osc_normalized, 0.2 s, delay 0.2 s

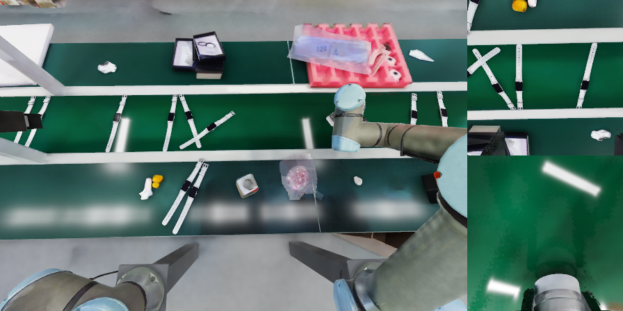R 628 -437 26, 29 -58 -76, 89 45 0, 40. L 376 437 438, 49 1 -87, 1 100 1, 88. Camera 221 80 707, 32 -1 -95, -2 -100 0

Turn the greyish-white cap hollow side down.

[0.000, 0.000, -0.011, 0.000, 0.000, 0.000, 1.00, 0.000, 0.000, 0.000, 0.000, 0.000, 0.000, -1.00]
